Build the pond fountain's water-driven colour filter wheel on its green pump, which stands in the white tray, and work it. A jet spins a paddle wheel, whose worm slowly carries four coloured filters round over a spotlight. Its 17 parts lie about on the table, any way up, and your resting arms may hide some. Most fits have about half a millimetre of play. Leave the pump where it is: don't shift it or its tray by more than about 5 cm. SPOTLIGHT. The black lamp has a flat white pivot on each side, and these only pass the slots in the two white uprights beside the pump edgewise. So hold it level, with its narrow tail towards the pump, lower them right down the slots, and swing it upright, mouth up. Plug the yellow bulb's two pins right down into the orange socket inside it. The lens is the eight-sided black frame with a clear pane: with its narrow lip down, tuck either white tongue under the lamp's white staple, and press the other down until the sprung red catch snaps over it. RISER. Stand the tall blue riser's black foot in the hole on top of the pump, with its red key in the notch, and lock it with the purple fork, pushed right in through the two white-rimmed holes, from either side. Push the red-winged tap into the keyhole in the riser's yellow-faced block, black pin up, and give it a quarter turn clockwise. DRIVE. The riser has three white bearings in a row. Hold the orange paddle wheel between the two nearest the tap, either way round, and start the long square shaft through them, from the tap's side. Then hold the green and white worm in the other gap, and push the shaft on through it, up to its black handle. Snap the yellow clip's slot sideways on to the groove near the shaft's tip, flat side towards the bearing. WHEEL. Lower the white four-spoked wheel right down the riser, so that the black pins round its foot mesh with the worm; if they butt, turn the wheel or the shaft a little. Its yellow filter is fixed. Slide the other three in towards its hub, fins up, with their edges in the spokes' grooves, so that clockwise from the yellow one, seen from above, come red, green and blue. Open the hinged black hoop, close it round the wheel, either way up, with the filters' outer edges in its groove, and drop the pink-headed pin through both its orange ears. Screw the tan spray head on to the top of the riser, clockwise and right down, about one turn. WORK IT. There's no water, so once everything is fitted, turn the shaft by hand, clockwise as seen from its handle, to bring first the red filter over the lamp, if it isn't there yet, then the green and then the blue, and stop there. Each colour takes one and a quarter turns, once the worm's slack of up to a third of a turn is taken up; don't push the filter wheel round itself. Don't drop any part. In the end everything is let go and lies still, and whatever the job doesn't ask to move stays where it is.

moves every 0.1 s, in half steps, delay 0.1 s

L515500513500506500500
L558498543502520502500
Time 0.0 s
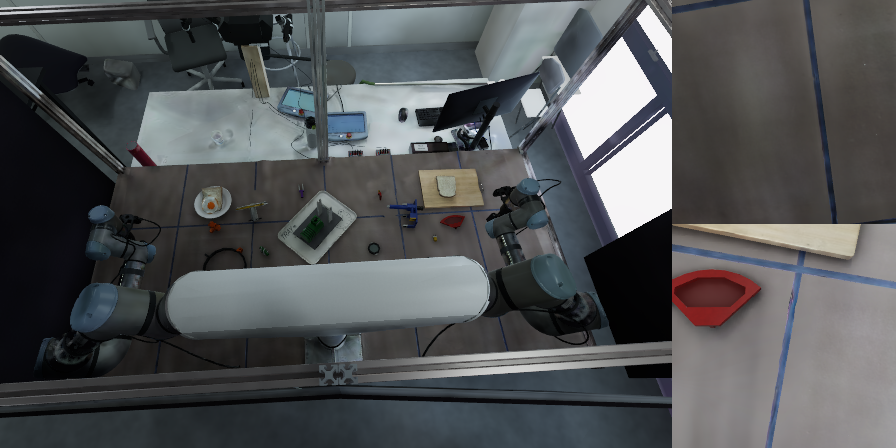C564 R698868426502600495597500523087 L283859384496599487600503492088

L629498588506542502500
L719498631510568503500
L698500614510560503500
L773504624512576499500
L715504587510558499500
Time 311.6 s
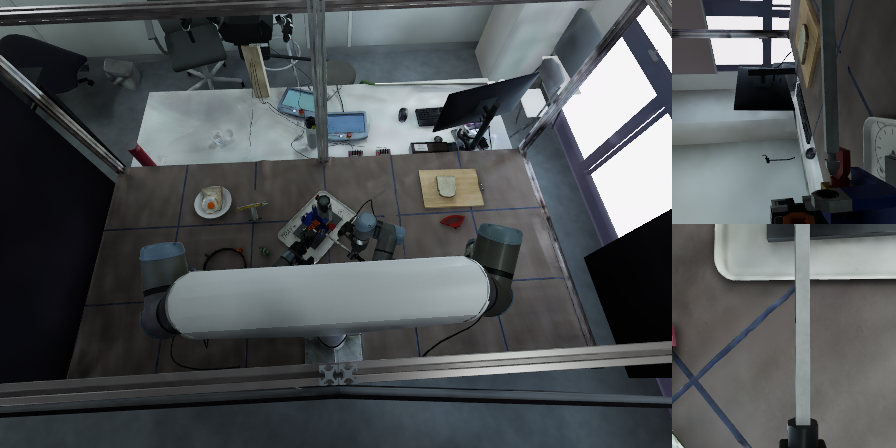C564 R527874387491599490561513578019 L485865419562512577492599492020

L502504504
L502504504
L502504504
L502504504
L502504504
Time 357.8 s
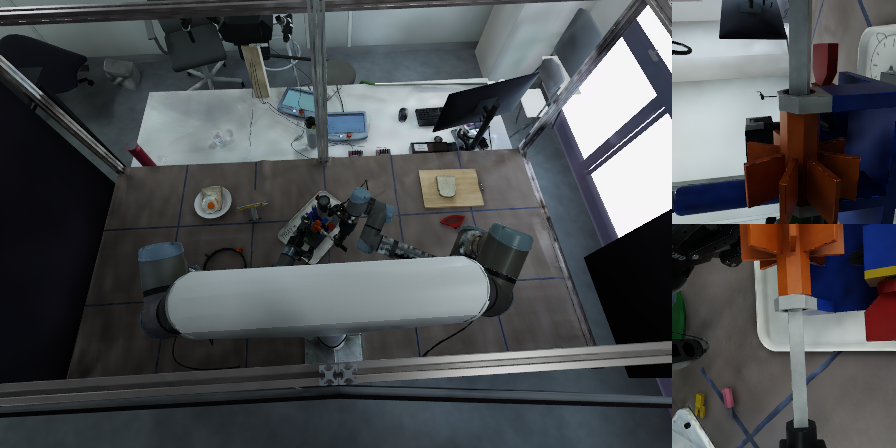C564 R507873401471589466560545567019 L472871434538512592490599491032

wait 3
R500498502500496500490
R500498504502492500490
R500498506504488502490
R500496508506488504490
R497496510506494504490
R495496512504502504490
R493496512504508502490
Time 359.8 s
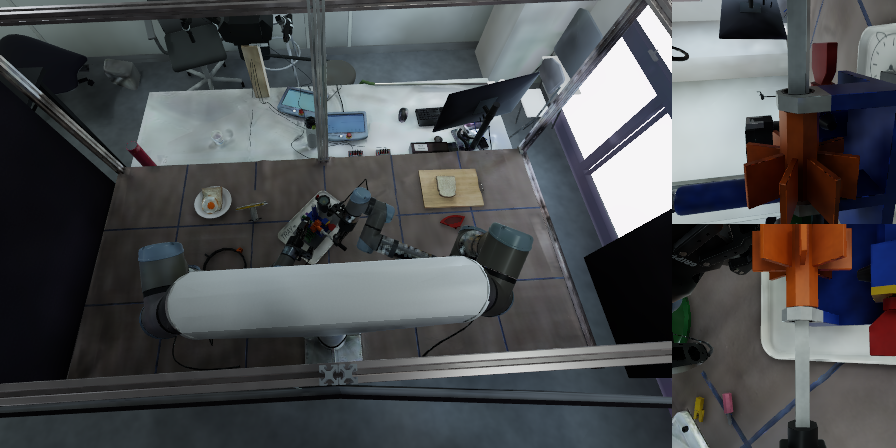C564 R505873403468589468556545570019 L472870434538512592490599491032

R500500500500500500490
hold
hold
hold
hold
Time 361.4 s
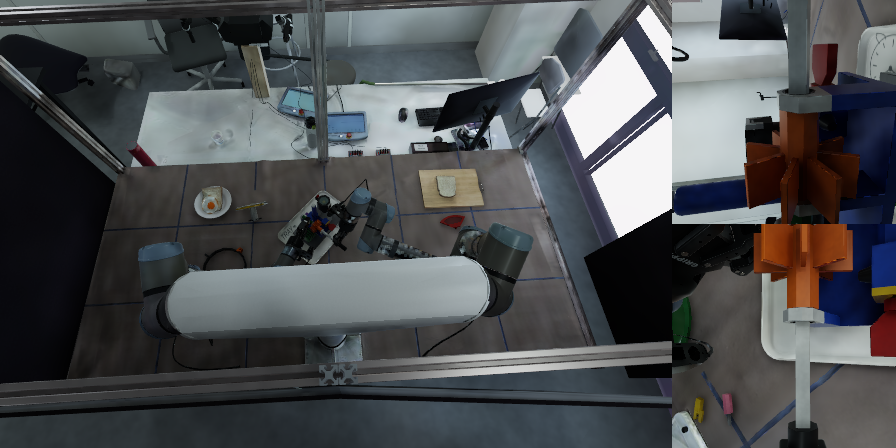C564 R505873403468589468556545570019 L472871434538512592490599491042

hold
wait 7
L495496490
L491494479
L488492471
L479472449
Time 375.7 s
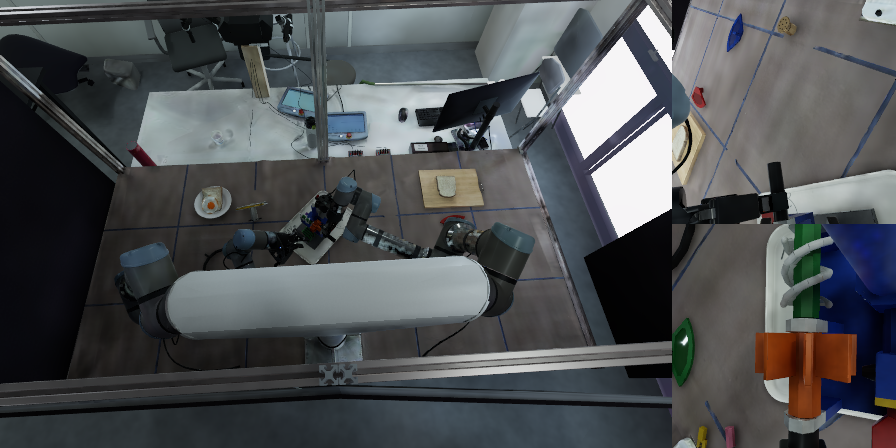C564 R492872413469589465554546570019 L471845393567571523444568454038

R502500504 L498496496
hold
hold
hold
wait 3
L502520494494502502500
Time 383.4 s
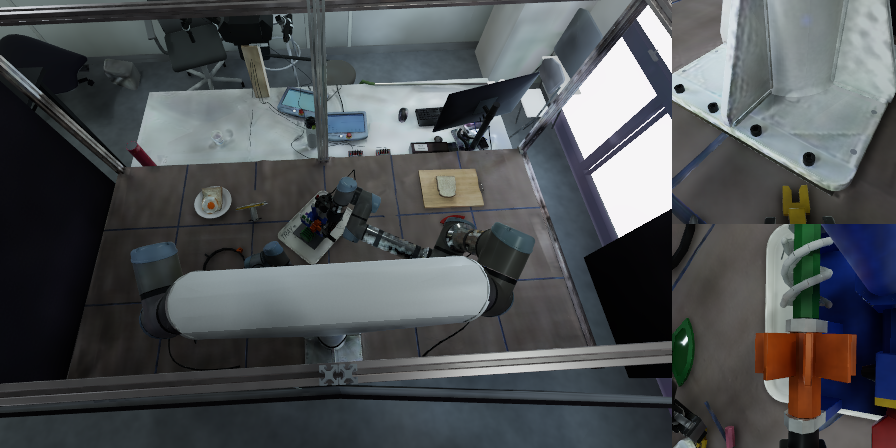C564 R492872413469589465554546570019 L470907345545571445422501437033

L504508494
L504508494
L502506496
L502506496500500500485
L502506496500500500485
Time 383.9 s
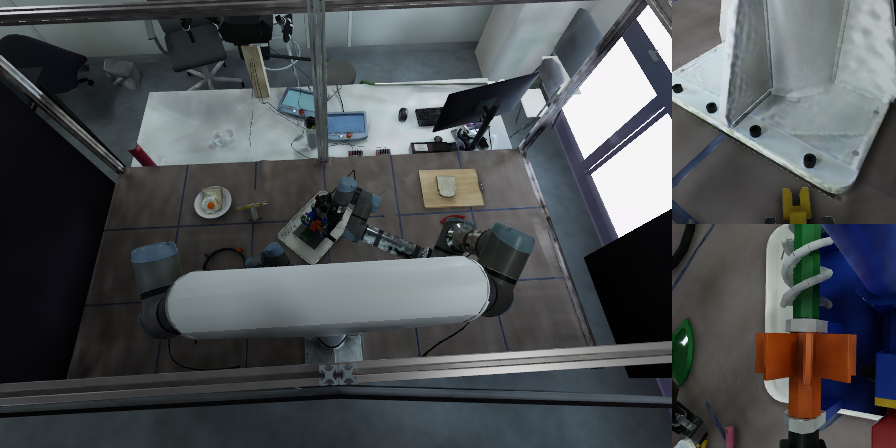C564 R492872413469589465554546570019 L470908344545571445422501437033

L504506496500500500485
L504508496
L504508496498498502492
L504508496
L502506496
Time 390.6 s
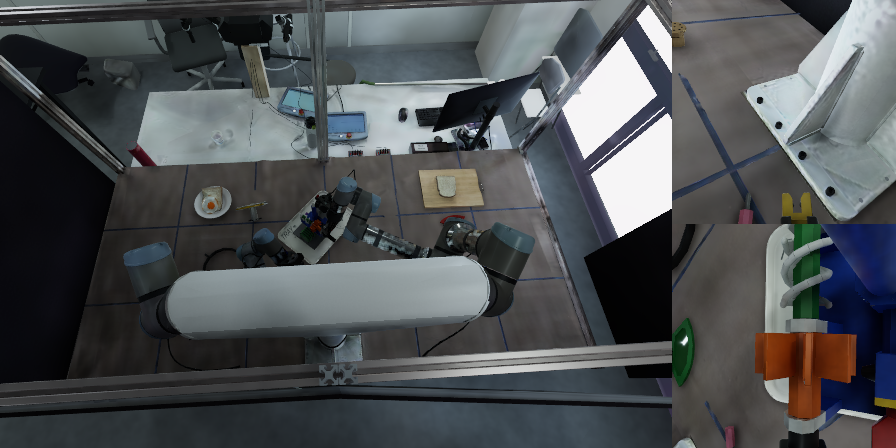C564 R492872413469589465554546570019 L469883357553571454456477413012

L490482541485468511490
L492484536487474509490
L492484538487472509490
L492482540485472509490
L492480542485470509490
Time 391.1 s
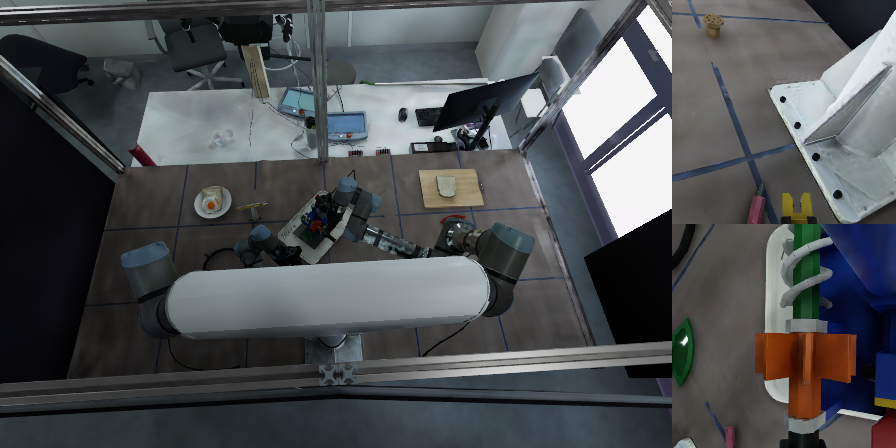C564 R492872413469589465554546570019 L468880362556570456469469410012

L492484536487474509490
L492484538485472509490
L492484540485472509490
L491482544483468509490
L492484538486474507490
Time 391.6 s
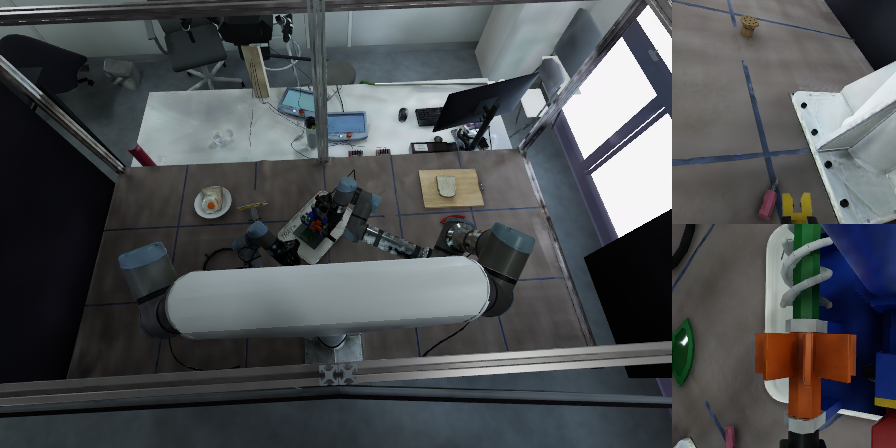C564 R492872413469589465554546570019 L467877368559570460486460409012

L492484538486472507490
L492484540484472507490
L492482542483470509490
L492486536486474507490
L492484538484472507490
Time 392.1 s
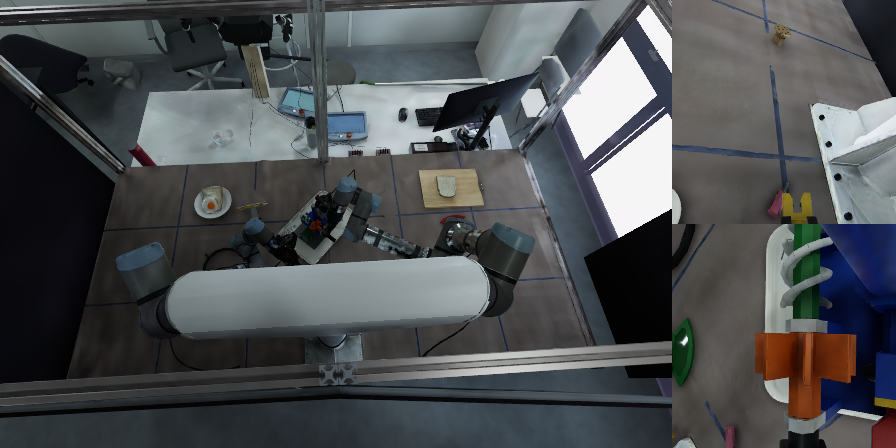C564 R492872413469589465554546570019 L466875373562569463499453412012

L492484540484472507490
L491484544482470507490
L492486538486474507490
L492486538484474507490
L492486540484472507490
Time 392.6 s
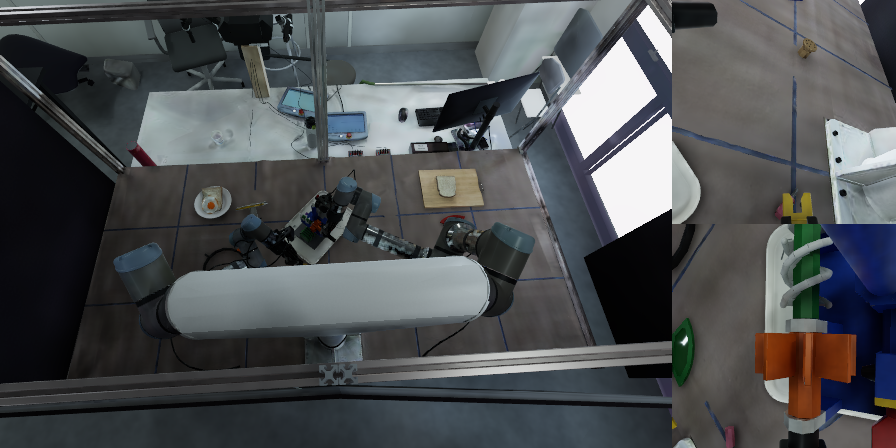C564 R492872413469589465554546570019 L465873379564569466515446417012

L491484544482470507490
L492486536484474505490
L492486538482474505490
L492486540482472505490
L491486544480470505490
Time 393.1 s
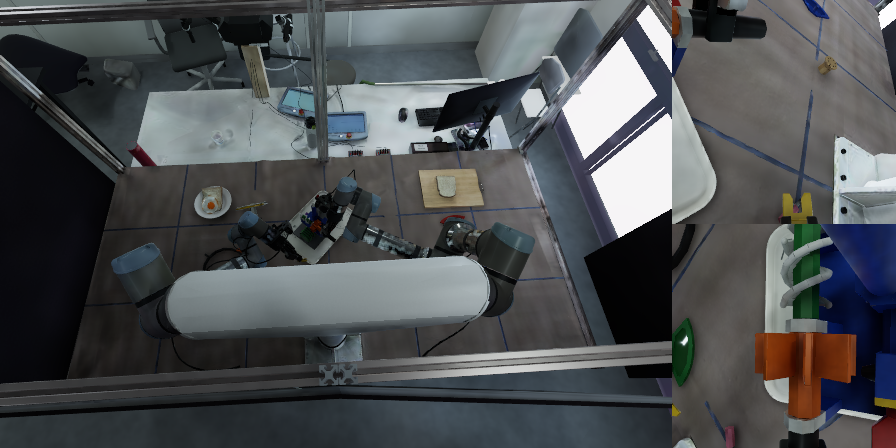C564 R492872413469589465554546570019 L464871384567568469526440425012

L492488538484476505490
L492488538482474505490
L492488540482474505490
L491486544480470505490
L492488536484476503490
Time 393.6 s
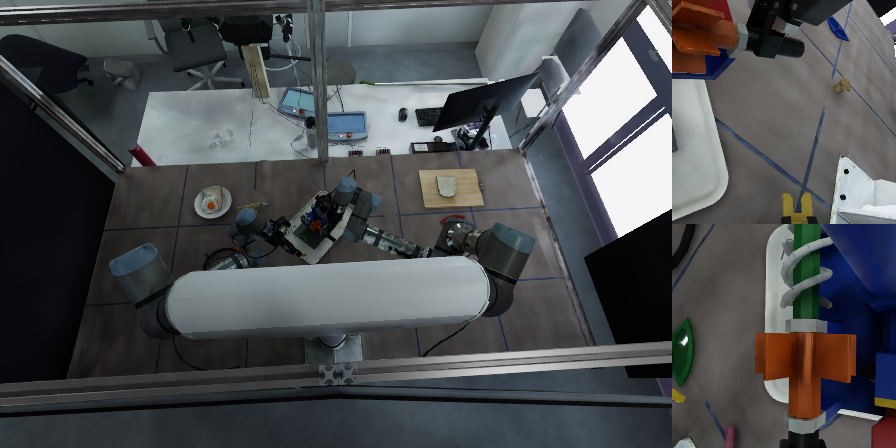C564 R492872413469589465554546570019 L463869390569567472539433437012

L492488540482474503490
L492488542482474505490
L489488545478470505490
L492490538482476503490
L492488540482474503490
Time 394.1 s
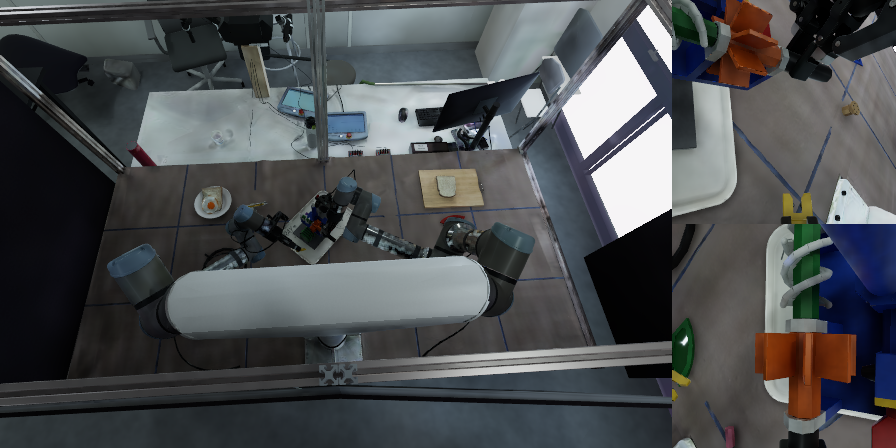C564 R492872413469589465554546570019 L462867396572565476548428450012

L492488540480474503490
L489488543478472503490
L492490538482476503490
L492490540480474503490
L492490542480474503490
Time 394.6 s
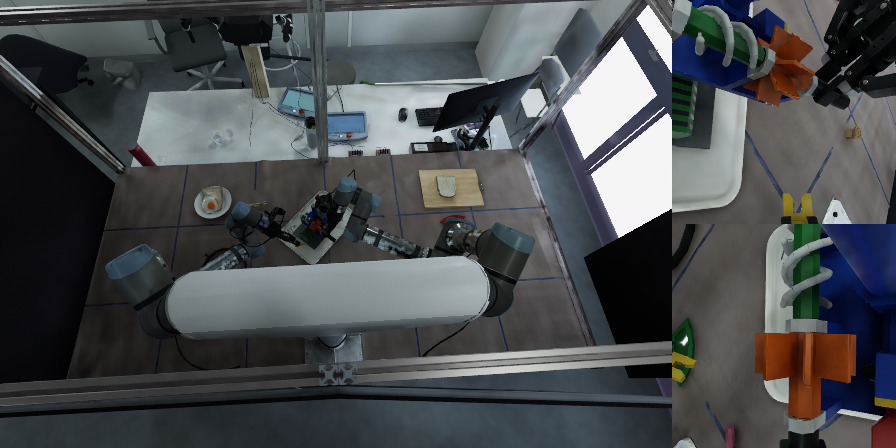C564 R492872413469589465554546570019 L461866401574564478555424465012

L491490546478472503490
L492492538482476501490
L492490540480476501490
L490490541480474501490
L489490545476472501490
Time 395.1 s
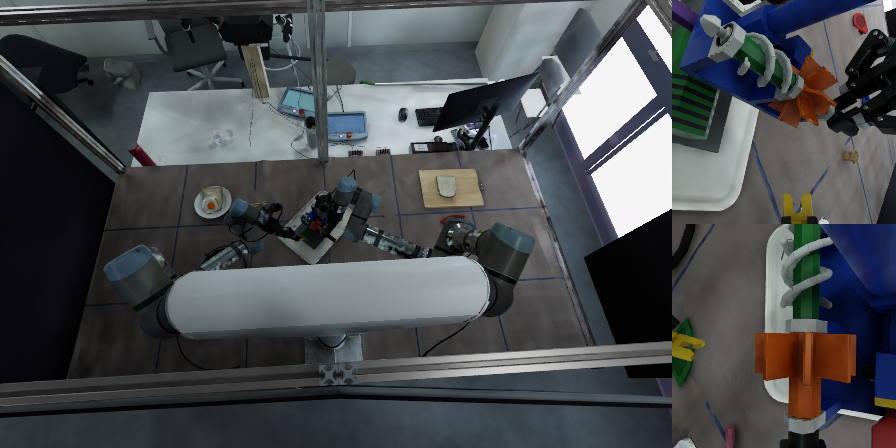C564 R492872413469589465554546570019 L460864407576562481559422481012

L492492538480476501490
L492492540480476501490
L492492542478476501490
L489490545476472501490
L492492538480478501490
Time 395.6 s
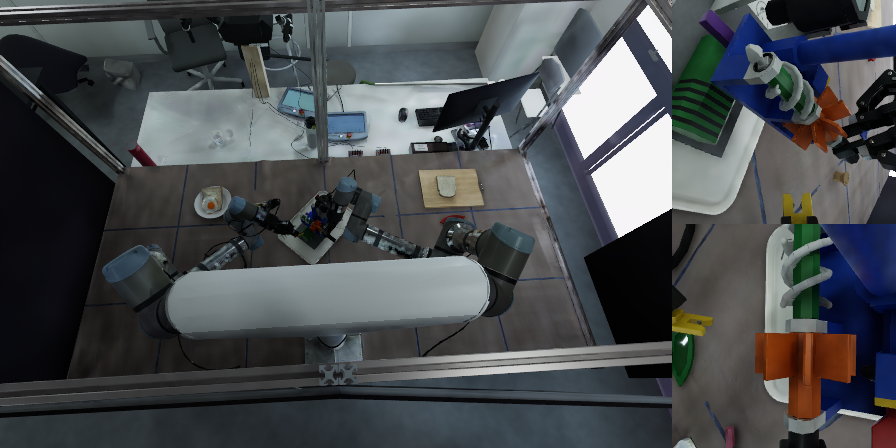C564 R492872413469589465554546570019 L460863412578561484561421496012

L492492540480476501490
L492492542478476501490
L489492545476474501490
L492494538480478499490
L490494539478478499490
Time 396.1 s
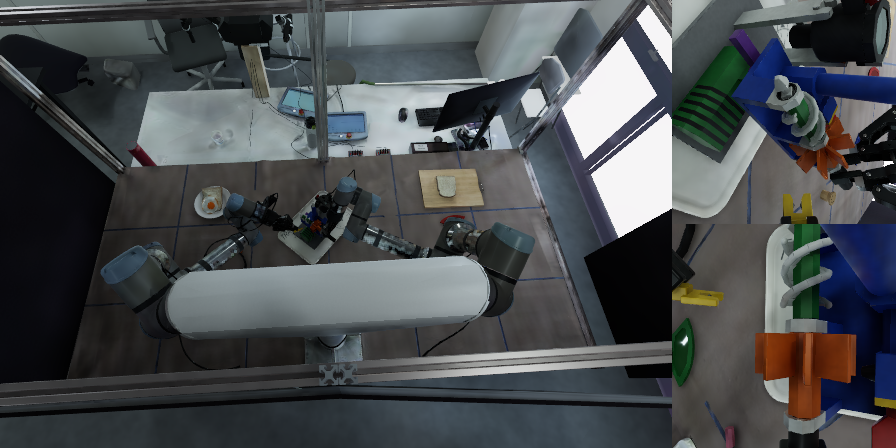C564 R492872413469589465554546570019 L459862418579559487561422513012

L492494540478478499490
L490494539478478499490
L492494540478478499490
L492494538480478499490
L492494536482480499490
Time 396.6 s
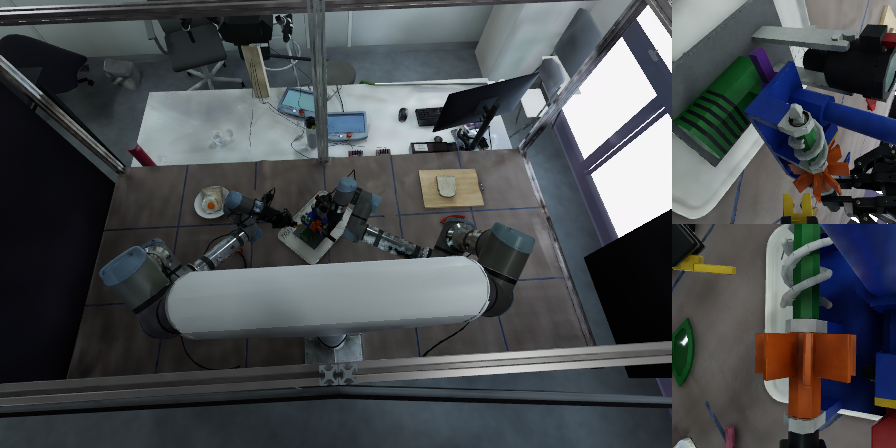C564 R492872413469589465554546570019 L458862423581558489558424529012

L492494532482482499490
L492496530484484499490
L492496528486486499490
L492496526486486499490
L495496522490488499490
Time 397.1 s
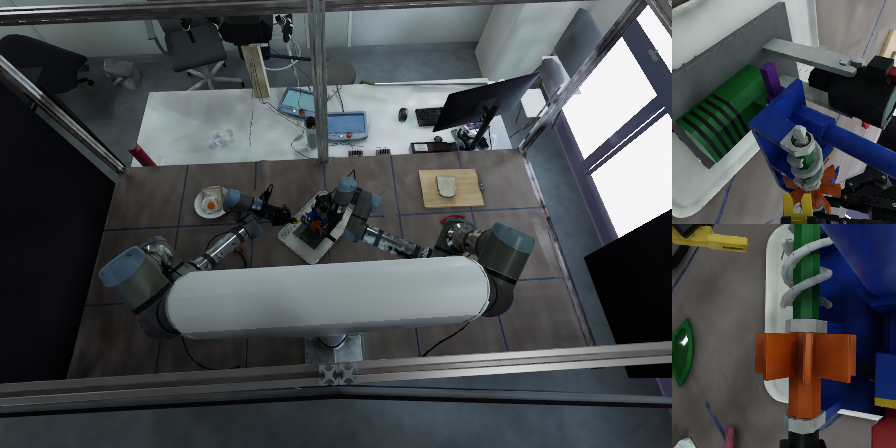C564 R492872413469589465554546570019 L457861427582556491555427540012

L495496520490490499490
L495498518492492500490
L495498518492492500490
L495498518492492500490
L495498516492492500490
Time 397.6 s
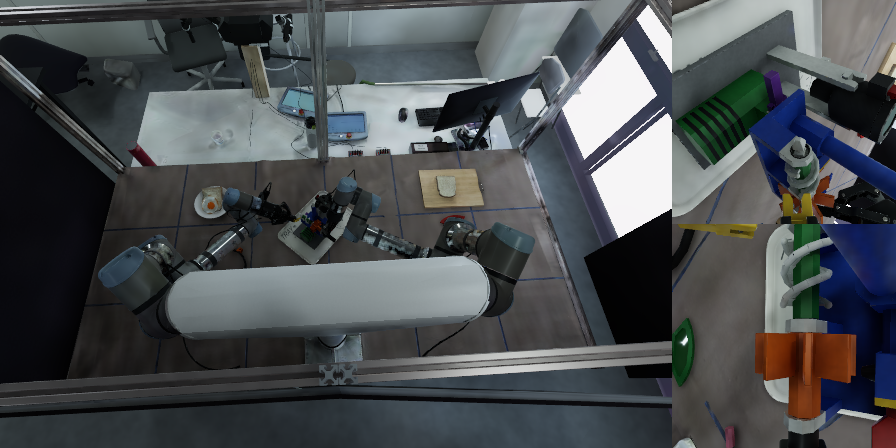C564 R492872413469589465554546570019 L457861429583556492552429547012

L495498516492494500490
L495498514494494500490
L495498512494494500490
L495498512496494500490
L495498512496494500490
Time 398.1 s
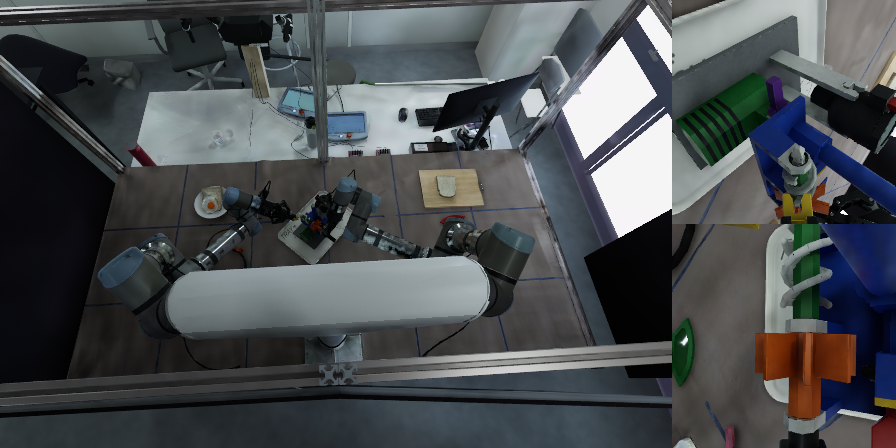C564 R492872413469589465554546570019 L456861431583555493550431551012

L495498512496494500490
L495498512496496498490
L495498512494496498490
L495496512494496498490
L495496512494496500490
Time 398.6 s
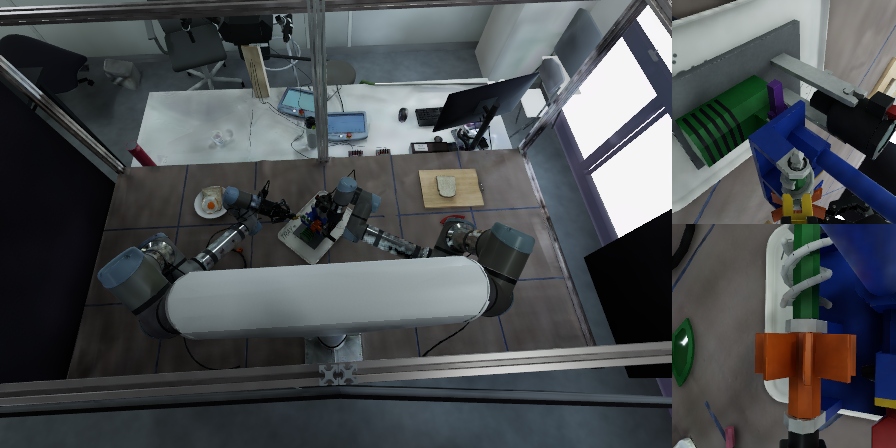C564 R492872413469589465554546570019 L456861432584554494549431554012

L495498510496496500490
L496498508
L498498506
L498498506
L498498506
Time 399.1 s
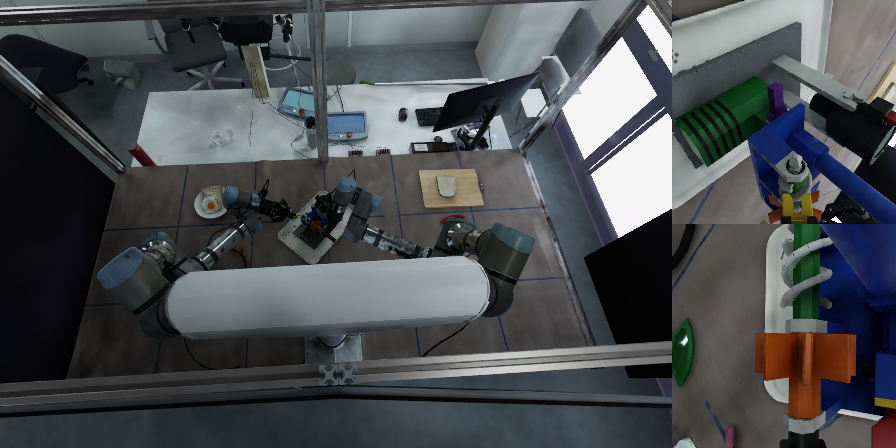C564 R492872413469589465554546570019 L456860433584554494548432556012

L498498504
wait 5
L500502500
L502504502
L502506502
L502508504
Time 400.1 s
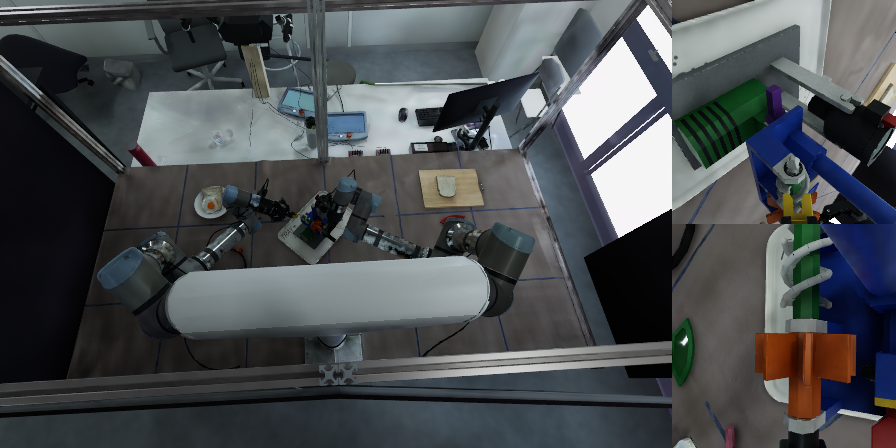C564 R492872413469589465554546570019 L455860434584554494548432556012

L504508504
L504506502
L504506502498500500490
L504506502
L504508502
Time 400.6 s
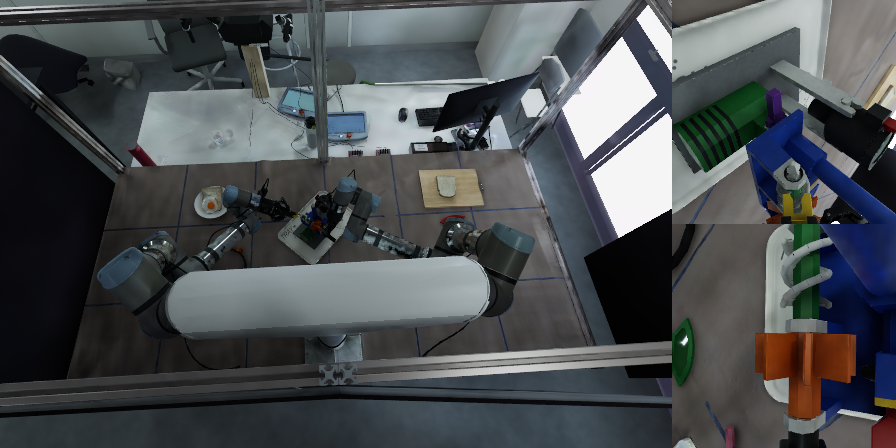C564 R492872413469589465554546570019 L456861435584554494548432556012

L504508502
L506508500
L504508500
L506508500
L506508500
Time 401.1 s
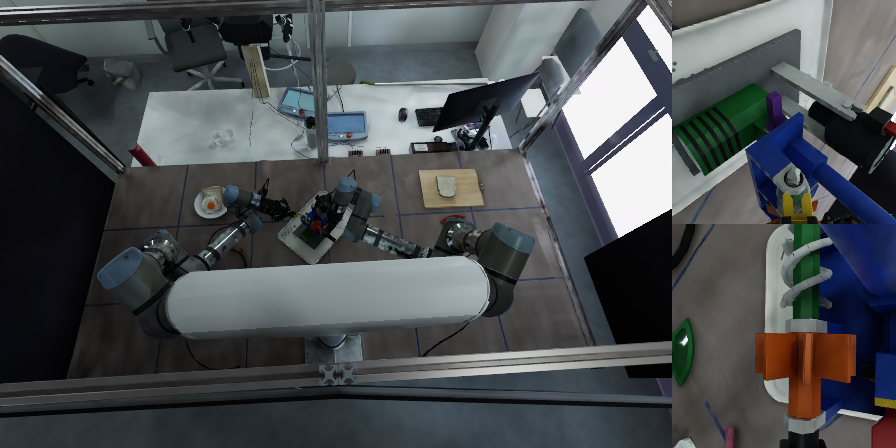C564 R492872413469589465554546570019 L456862435584554494547432556012

L506508500
L508508500
L508508498
L508508498
L508506498
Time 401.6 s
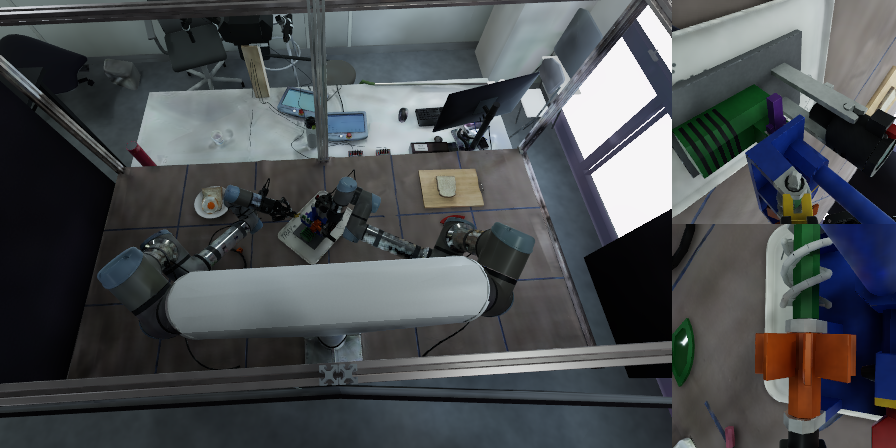C564 R492872413469589465554546570019 L456863436584554494548433557012

L506506500
L506506500
L506508500
L506508500
L506508500
